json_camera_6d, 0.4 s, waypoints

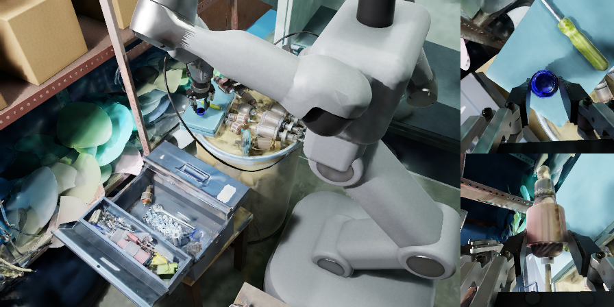R -6 -233 1258, -89 23 40, 46 27 85, 45. L -103 -150 1249, -7 49 87, 93 -28 24, 29. Camera 1109, 0 -66 -75
{"right": {"position": [-0.006, -0.233, 1.258], "rotation": [-0.088, -0.935, 0.343, 0.455, 0.269, 0.849], "gripper": 0.045}, "left": {"position": [-0.103, -0.150, 1.249], "rotation": [-0.358, -0.824, 0.439, 0.931, -0.278, 0.238], "gripper": 0.029}}

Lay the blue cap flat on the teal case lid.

{"right": {"position": [-0.011, -0.228, 1.252], "rotation": [-0.092, -0.930, 0.355, 0.440, 0.282, 0.852], "gripper": 0.000}, "left": {"position": [-0.101, -0.145, 1.265], "rotation": [-0.362, -0.822, 0.439, 0.929, -0.280, 0.241], "gripper": 0.000}}
